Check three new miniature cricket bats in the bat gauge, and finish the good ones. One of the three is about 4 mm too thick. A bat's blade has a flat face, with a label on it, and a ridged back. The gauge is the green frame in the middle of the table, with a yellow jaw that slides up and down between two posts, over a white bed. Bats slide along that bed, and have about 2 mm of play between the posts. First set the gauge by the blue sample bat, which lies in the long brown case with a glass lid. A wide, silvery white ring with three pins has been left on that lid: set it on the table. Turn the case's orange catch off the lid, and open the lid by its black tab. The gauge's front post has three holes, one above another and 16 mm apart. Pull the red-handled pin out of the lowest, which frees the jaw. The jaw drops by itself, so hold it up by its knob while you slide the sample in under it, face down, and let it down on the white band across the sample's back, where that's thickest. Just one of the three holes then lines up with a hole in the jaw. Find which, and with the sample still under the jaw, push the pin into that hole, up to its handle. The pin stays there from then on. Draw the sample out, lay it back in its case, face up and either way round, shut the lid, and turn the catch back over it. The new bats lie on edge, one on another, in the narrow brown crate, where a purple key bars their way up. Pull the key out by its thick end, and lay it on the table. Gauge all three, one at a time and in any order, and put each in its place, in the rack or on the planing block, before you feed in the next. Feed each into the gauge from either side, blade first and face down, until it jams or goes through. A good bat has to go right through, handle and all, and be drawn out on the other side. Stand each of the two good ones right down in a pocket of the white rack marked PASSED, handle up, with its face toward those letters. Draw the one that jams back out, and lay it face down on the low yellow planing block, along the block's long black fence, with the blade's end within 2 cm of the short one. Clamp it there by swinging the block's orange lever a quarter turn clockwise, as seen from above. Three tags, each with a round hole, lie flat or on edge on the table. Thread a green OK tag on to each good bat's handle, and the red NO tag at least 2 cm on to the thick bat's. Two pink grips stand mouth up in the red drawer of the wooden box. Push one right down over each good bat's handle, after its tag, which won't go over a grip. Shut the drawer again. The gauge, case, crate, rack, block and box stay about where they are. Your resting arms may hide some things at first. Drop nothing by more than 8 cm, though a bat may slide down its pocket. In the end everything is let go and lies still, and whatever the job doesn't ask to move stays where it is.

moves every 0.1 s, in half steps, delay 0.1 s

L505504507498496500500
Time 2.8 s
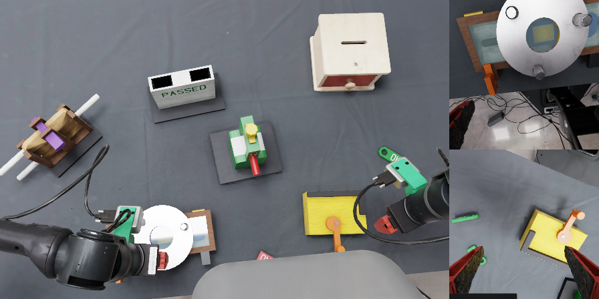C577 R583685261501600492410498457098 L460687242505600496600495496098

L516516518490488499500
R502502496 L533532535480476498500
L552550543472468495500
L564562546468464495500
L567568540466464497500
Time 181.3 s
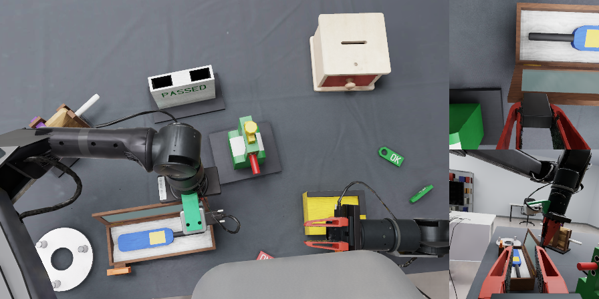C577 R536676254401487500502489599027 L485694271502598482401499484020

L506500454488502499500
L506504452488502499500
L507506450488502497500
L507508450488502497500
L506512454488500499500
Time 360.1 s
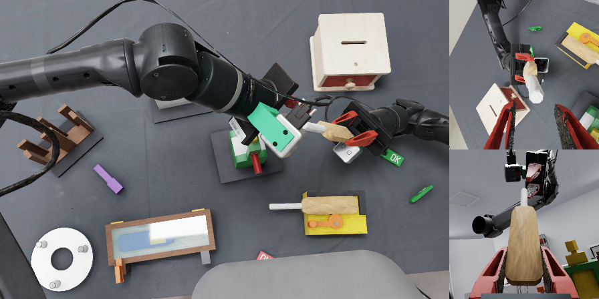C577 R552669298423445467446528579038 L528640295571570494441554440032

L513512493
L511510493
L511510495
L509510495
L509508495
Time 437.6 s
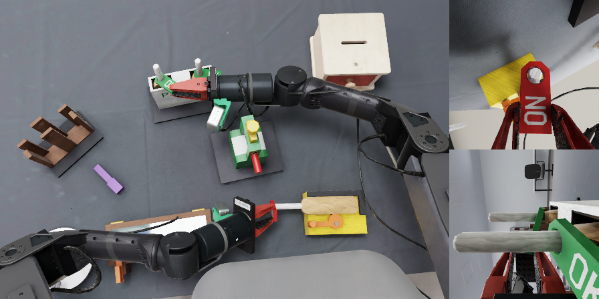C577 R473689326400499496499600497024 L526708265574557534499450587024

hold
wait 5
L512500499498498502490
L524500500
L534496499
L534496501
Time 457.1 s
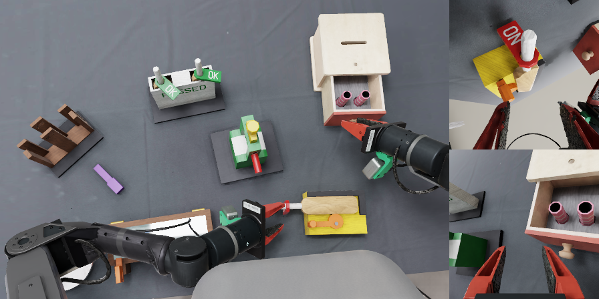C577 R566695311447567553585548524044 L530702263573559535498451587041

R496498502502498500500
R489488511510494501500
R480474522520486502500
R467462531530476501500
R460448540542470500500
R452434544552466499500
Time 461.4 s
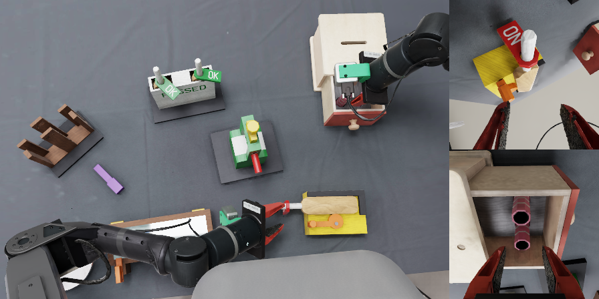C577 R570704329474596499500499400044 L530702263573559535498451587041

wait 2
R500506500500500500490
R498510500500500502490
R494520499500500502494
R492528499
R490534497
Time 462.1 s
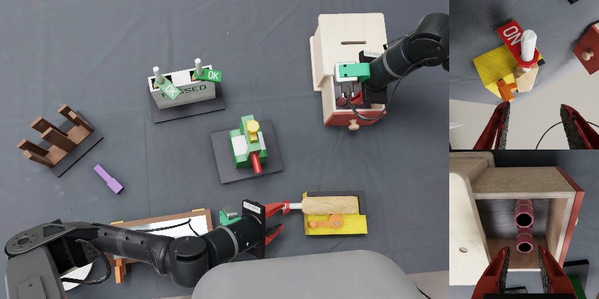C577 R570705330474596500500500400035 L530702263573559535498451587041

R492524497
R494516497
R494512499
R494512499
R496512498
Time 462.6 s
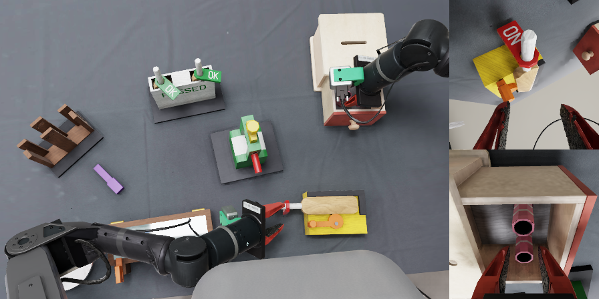C577 R569710330474596500500500400035 L530702263573559535498451587041

R496508498
R498504500
R498502500500500500466
R498502500500500500466
R498502498500500500480
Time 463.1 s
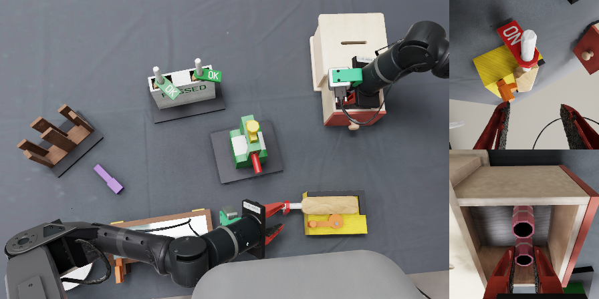C577 R569711329474596499500500400020 L530702263573559535498451587041

R498502500500500500482
R498502500500500500482
R498502500500500500482
R498490500
R498478498
R500468500
R502462500
R502458502
R502460502
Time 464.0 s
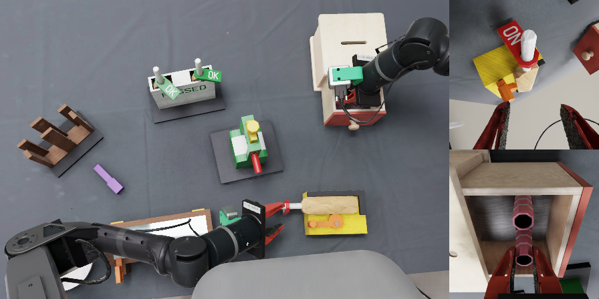C577 R568707329474597499501499400020 L530702263573559535498451587041

R504462502
R506474503
R506472503
R506468501
R506460503
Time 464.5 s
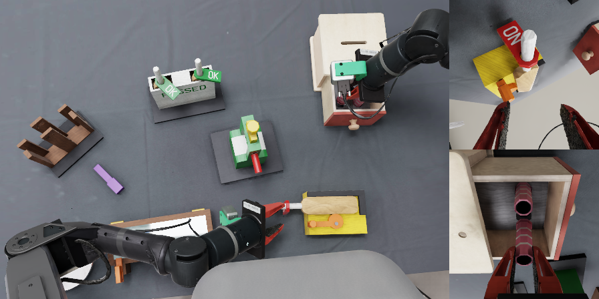C577 R568701329474596499501499400020 L530702263573559535498451587041

R508460503
R508462503
R506462503
R506462503
R504472500
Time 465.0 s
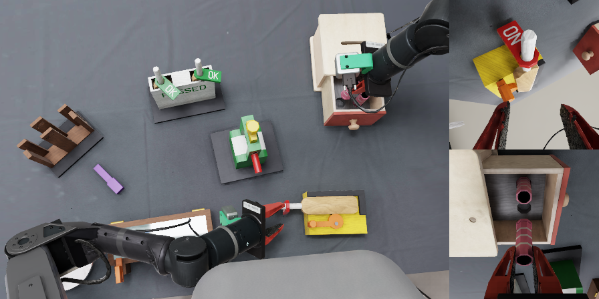C577 R568693329474596499501499400019 L530702263573559535498451587041

R506484501
R506492499
R506494501
R506494501
R506494501
R504494500
R502496500
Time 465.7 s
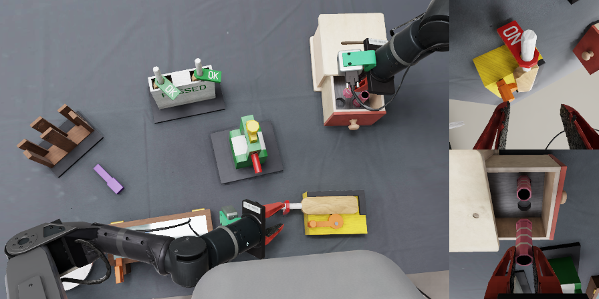C577 R569691329474596499501499400019 L530702263573559535498451587041

hold
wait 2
R440480500499498516490
R306428490494492548490
R203376475490486569490
R289410476494486544490
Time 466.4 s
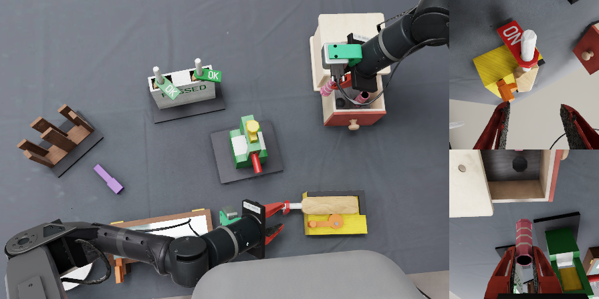C577 R548682328454589495501495400020 L530702263573559535498451587041

R364440475496490526490
R444474493497498514490
R474490498
R492502499
R496502502
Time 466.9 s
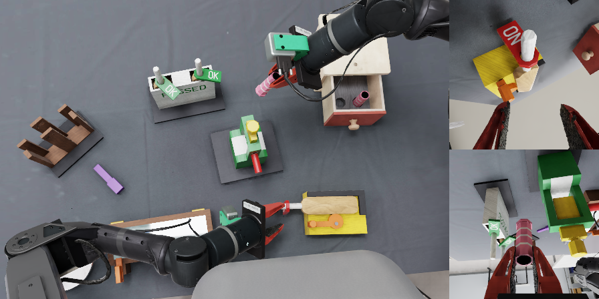C577 R523671324439579489509493401019 L530702263573559535498451587041

R496502502
hold
hold
hold
R484506495491506505490
R447516485468520517490
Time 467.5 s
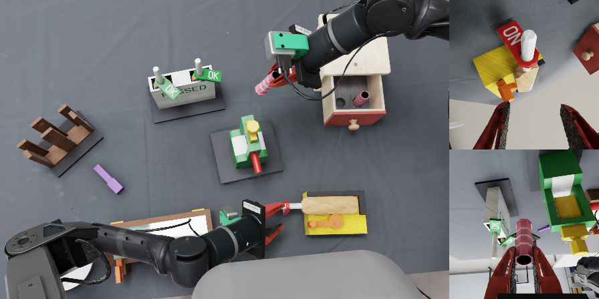C577 R522670324438578489508493401020 L530702263573559535498451587041

R406530473439536531490
R380544471420546535490
R381548479414550534490
R400542491425546527490
R438534496450530515490
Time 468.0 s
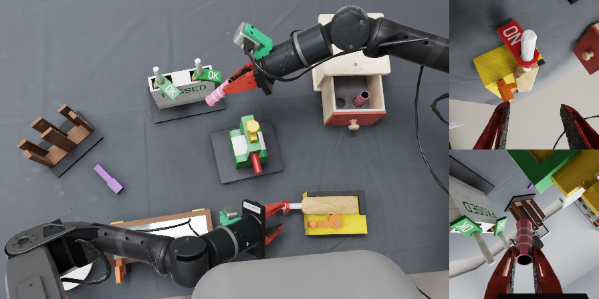C577 R499676321415549481483439422020 L530702263573559535498451587041

R474518496479512506490
R494506497494502501490
hold
hold
hold
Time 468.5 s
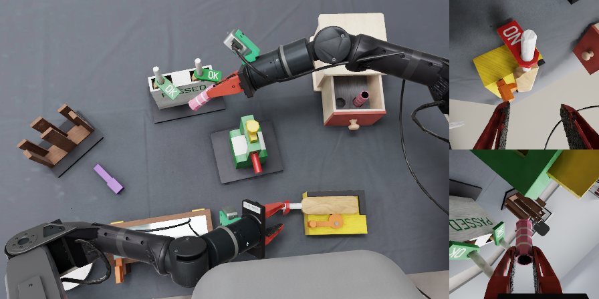C577 R493680321411541482480427435020 L530702263573559535498451587041

hold
L485488507500498500500
L447462525500488498500
L406428543501476494500
L377410551503468494500
L382410543504470496500
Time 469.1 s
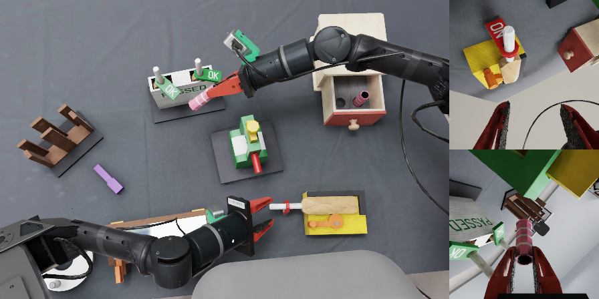C577 R493680321411541481480427435020 L521692266573556540487454588041

L415432530506478499500
L454468520506488501500
L483492508
L496500504
hold
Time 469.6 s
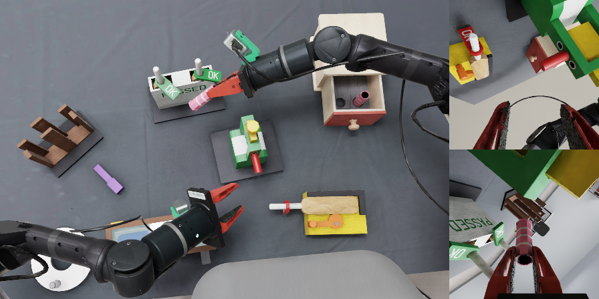C577 R493680320411541481480427435020 L507681271568554550476452584041

hold
L494502522500494496500
L479502576501480488500
L451504642504464482500
L417502685508456481500
L394496687510458481500
L391492659511466485500
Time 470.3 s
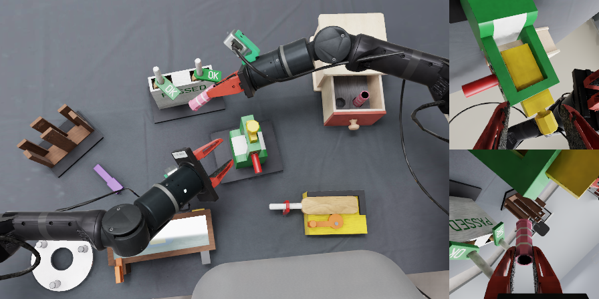C577 R493680320411541481480427435020 L499681297563542566450457575041

L418492603509478493500
L458496546504490498500
L487496513
L498498502
hold
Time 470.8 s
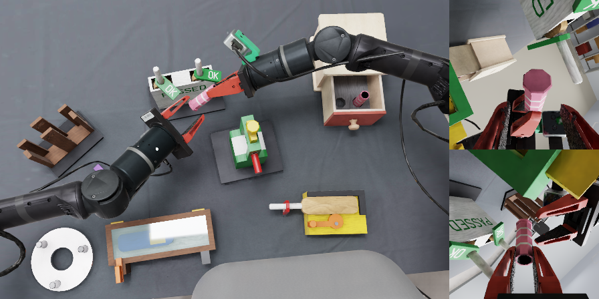C577 R493680320411541481480427435020 L486680314556536575439457566041

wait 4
L504500504
L507500507498498498500
L509504509
L511506509
L511506509
L511506509
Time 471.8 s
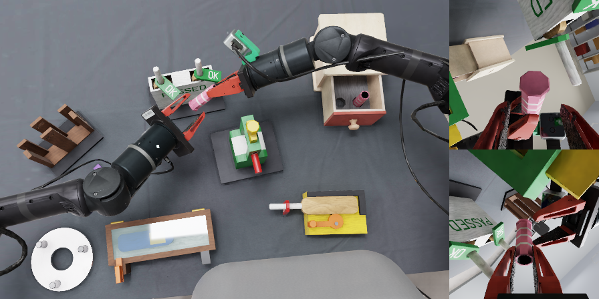C577 R493680320411541481480427435020 L486680316555535575437458566041

L509506509
L509506507
L510506505
L508506505
L508506505
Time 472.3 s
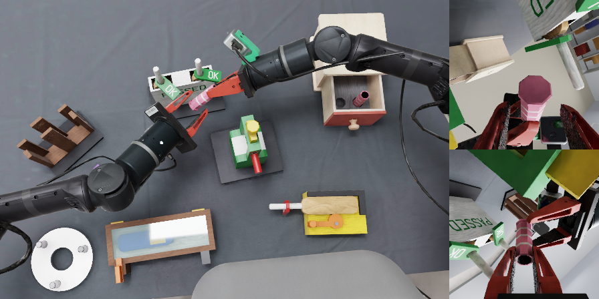C577 R493680320411541481480427435020 L488681318555535576437458565041

L508506505
L508506503
L508506503
L506504503
L506504503
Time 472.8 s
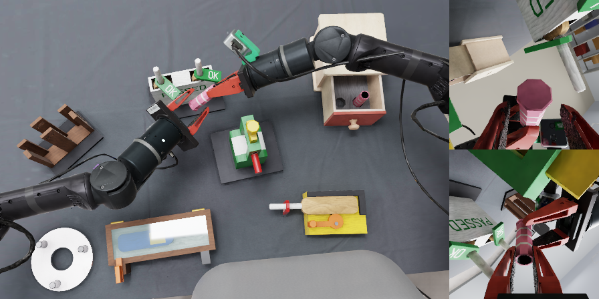C577 R493680320411541481480427435020 L488681319555535576437457565041

L506506503
L508506503
L508506503
L508504503
L508504503
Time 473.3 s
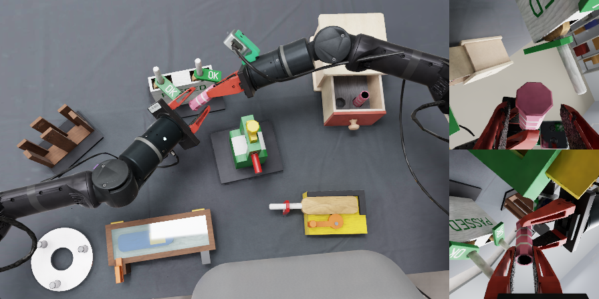C577 R493680320411541481480427435020 L489682320555535576437457565041

L508506503
L506506503
L506504501
L504504498
L506504499498502500460
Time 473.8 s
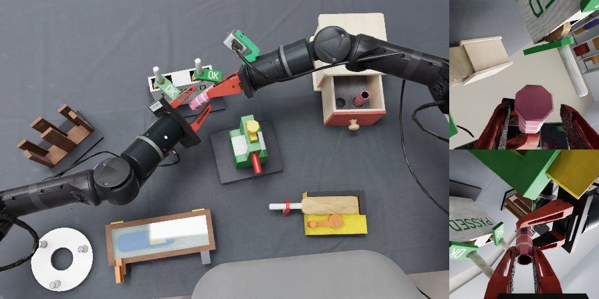C577 R493680320411541481480427435020 L489682320555535576437457565041

L504504498498502500460
L504502500500500500474
L500502500500500502481
L502500500500500502481
L502500500500500500481
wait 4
R498500500500500500516
R498500500500500500516
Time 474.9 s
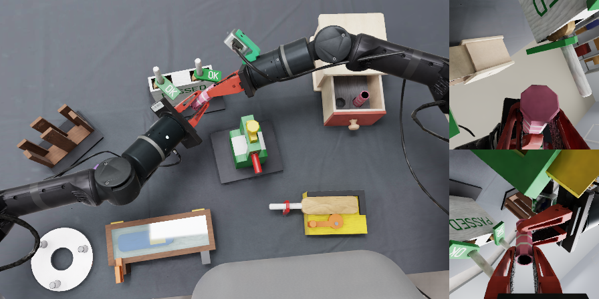C577 R493680321411541482480427435020 L490682320555536575437458566020

R500500500500500500513
hold
hold
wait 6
R516492503
R543478510
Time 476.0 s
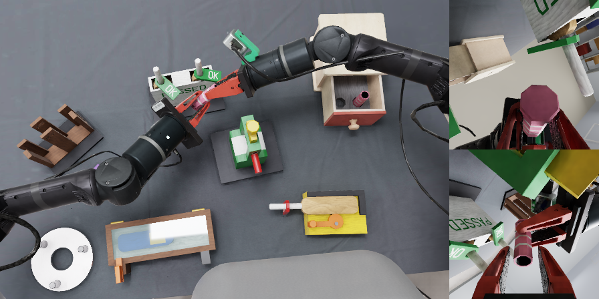C577 R493680320411541481480427435034 L490682320556536575438458566020

R557472515502500500500
R539480516
R513492507
hold
R498496498
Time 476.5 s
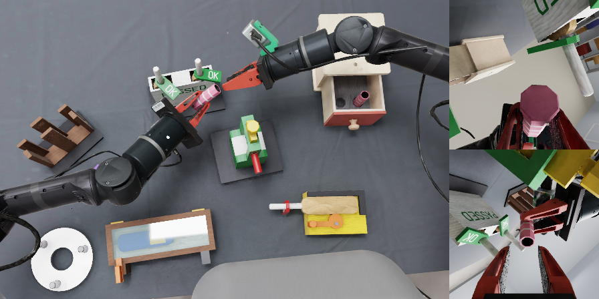C577 R501677323411542482479427435034 L490682320556536575438458566020

R498498498
R498496498
hold
L489494489
L473482467
L465478461
L472486477
L484496495
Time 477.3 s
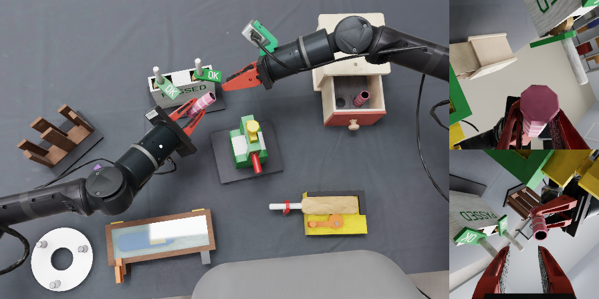C577 R501676323411541482479427435034 L487680315556536575438458566020

L496496500
L500496498
L502496498
L502496498
L502496500
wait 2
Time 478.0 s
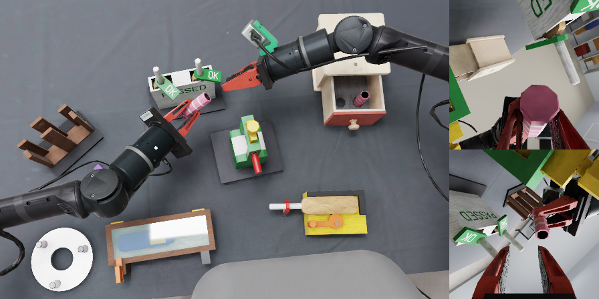C577 R501676323411541482479427435034 L485680315555536575437458566020

L502494502506502503490
L503480512517508508490
L506460525533516515490
L507442537550524523490
L508428543565528532490
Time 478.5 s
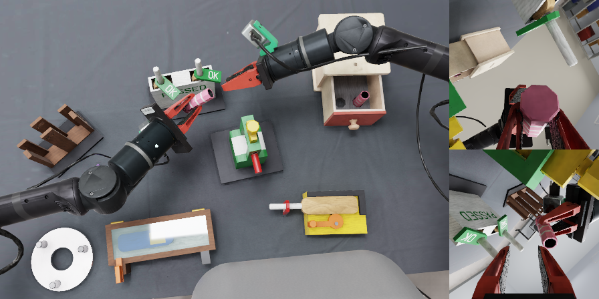C577 R501676323411541482479427435034 L487674317560528575447443563020

L508424539575532541490
L509426531582536550490
L508434525589538560490
L502452522592540569490
L494470520592540575490
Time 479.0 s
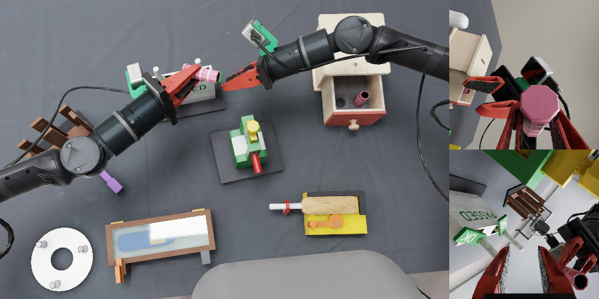C577 R501676323411541482479427435034 L490657323577507564499401513020

L482490520589536579490
L470508523585536582490
L453522530575534583490
L440528537567530581490
L432528540557526574490
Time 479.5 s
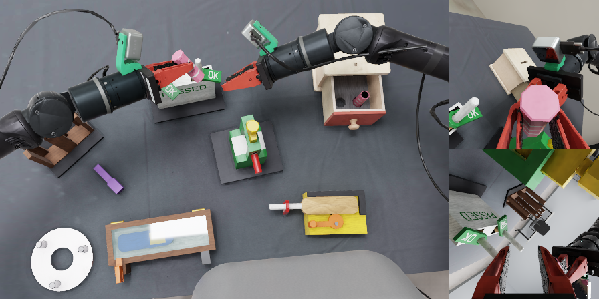C577 R501676323411541482479427435034 L483660327585527546552442437020

L430526538546520567490
L432522536535516555490
L445514527524512542490
L464506519514506525490
L487500509507502511490
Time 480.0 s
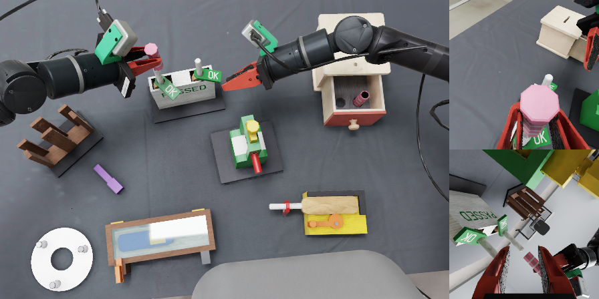C577 R501676323411541482479427435034 L468666334572552546556494417020

L495500506
hold
hold
hold
L500504500
L500506498500500498490
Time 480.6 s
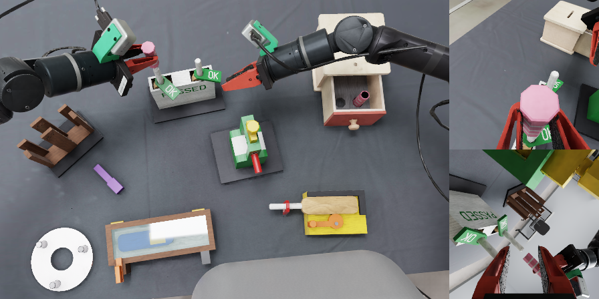C577 R501676323411541482479427435034 L467666334571553546556498417020

L501510494502500496490
L499512492
L497516490
L495514491500498498490
L497510494
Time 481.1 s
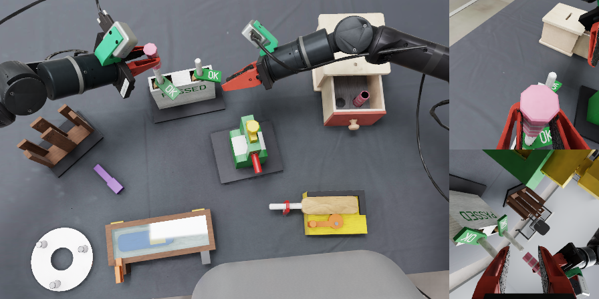C577 R501676323411541482479427435034 L468666334572551547555499417020

L497510494
L496508496
L496510498
L498512498
L498514498
L496512498
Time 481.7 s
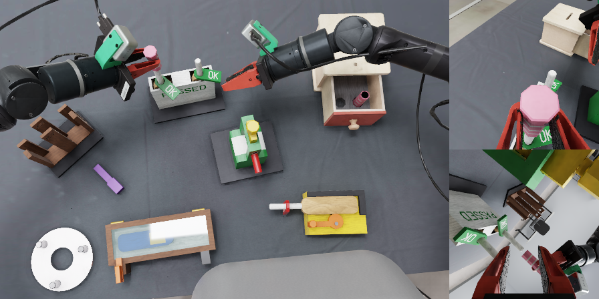C577 R501676323411541482479427435034 L468667333572550548556499417020

L498512500
L498512500
L498512498
L498512498
L498512500
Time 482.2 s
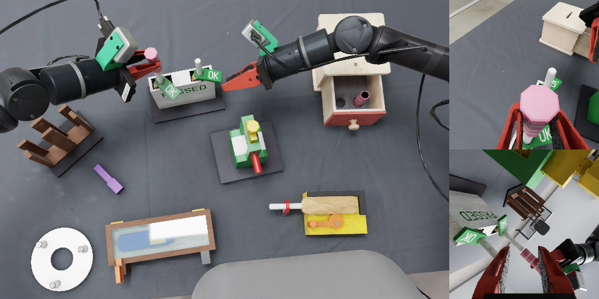C577 R501676323411541482479427435034 L468669333572550548556498417020

L498510500
L498510500
L498510500
L498512500
L498512500
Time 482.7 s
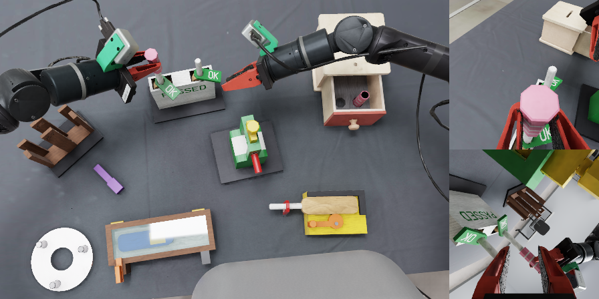C577 R501676323411541482479427435034 L468670333572550548556499417020

L496514500
L496512500
L496510500
L496508500
L496506500
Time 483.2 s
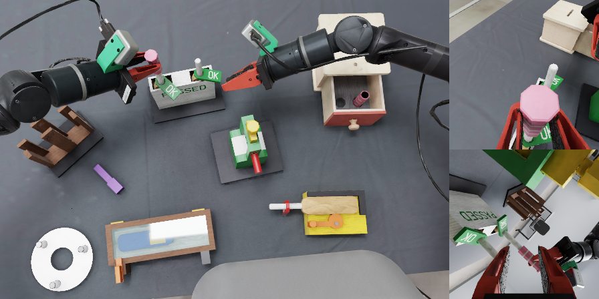C577 R501676323411541482479427435034 L468671333572550548556499417020

L496506500
L496506500
L498506500
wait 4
L500512500
L500524500
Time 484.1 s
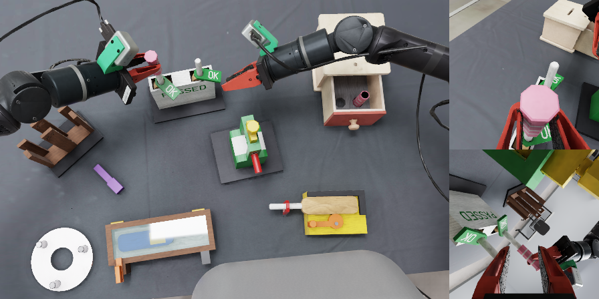C577 R501676323411541482479427435034 L468672333572550548556499417020

L500532500
L500534500
L500528500500500502490
L500528498
L502528498
